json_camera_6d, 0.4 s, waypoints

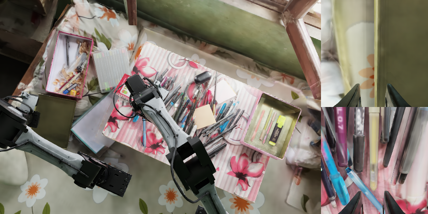R -41 26 1088, 0 20 98, 88 47 -10, 23. L -557 44 1233, -20 0 98, 96 19 19, 27. Camera 1126, 0 -20 -98
{"right": {"position": [-0.041, 0.026, 1.088], "rotation": [0.480, -0.859, 0.177, 0.877, 0.471, -0.096], "gripper": 0.023}, "left": {"position": [-0.557, 0.044, 1.233], "rotation": [0.185, -0.982, 0.038, 0.962, 0.189, 0.195], "gripper": 0.027}}

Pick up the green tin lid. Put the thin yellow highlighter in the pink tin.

{"right": {"position": [-0.040, 0.027, 1.088], "rotation": [0.508, -0.842, 0.180, 0.861, 0.496, -0.111], "gripper": 0.022}, "left": {"position": [-0.558, 0.047, 1.239], "rotation": [0.181, -0.982, 0.049, 0.962, 0.188, 0.196], "gripper": 0.028}}
